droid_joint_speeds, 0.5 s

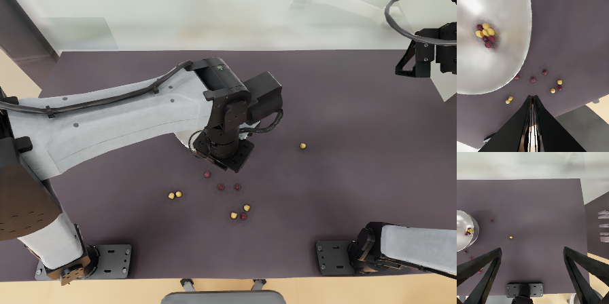R joints -14 78 99 -84 -6 -12, 279 -357 310, 47 0 -88, 0 -100 0, 98. L joints -59 109 94 -73 -1 -25, 190 -2 122, 2 -2 -100, -55 -83 0, 6. Camera -33 -2 617, 45 -2 -89, -2 -100 1

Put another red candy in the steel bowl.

[0.00, 0.00, 0.00, 0.00, 0.00, 0.00, 0.00, 0.32, 0.12, 0.28, -0.07, 0.00, 0.32, 0.94]
